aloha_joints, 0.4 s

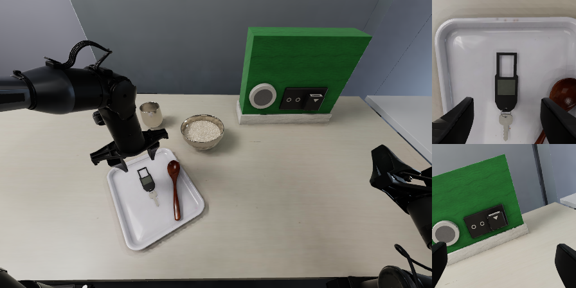R joints -8 -3 2 18 10 1, 175 -333 216, 98 -22 0, -21 -92 -32, 97. L joints -29 90 -62 3 61 -58, 283 191 91, 10 8 -99, 54 -84 -1, 60. Camera -18 -1 459, 70 -2 -71, 0 -100 2
[-0.514, 1.570, -1.089, 0.056, 1.073, -1.007, 0.62, -0.142, -0.048, 0.027, 0.318, 0.176, 0.015, 1.00]

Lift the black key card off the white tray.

[-0.502, 1.597, -1.078, 0.057, 1.036, -0.997, 0.60, -0.142, -0.048, 0.027, 0.318, 0.176, 0.015, 1.00]
